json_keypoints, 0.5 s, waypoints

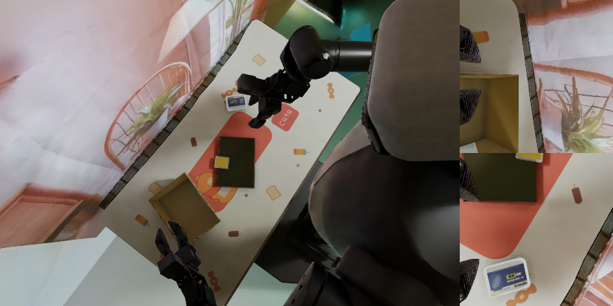R 335 -135 120, 32 19 -93, 53 -85 1, 67. L 338 333 136, 80 -26 -54, -30 -95 3, 29. Camera 187 202 1031, 13 -19 -97, -82 -57 0
{"right": {"points": [295.7, -157.8, 231.7, 311.6, -98.3, 120.0, 357.4, -171.9, 120.9]}, "left": {"points": [242.1, 364.9, 201.0, 330.8, 309.7, 137.0, 345.4, 356.9, 135.6]}}

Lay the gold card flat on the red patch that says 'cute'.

{"right": {"points": [271.1, -81.2, 218.5, 290.9, -21.8, 107.6, 333.1, -95.9, 108.2]}, "left": {"points": [229.4, 368.5, 250.5, 317.5, 312.6, 186.0, 332.5, 360.8, 184.5]}}
